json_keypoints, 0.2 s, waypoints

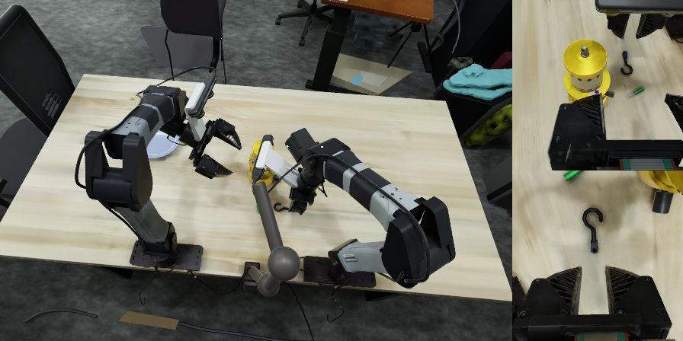R 180 -110 84, 2 13 -99, 99 -15 0, 30. L 244 77 188, -14 -86 -49, -99 17 0, 80. Camera -170 -8 846, 50 3 -87, 9 -100 2
{"right": {"points": [177.5, -124.9, 203.2, 155.2, -106.1, 84.2, 204.3, -113.6, 84.2]}, "left": {"points": [260.9, 179.9, 247.7, 194.3, 85.4, 188.4, 292.8, 68.8, 188.3]}}

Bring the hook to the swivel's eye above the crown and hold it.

{"right": {"points": [177.0, -122.5, 191.6, 154.4, -105.3, 72.4, 203.0, -112.3, 72.3]}, "left": {"points": [260.8, 179.9, 249.1, 194.4, 85.6, 189.1, 293.0, 69.2, 189.1]}}
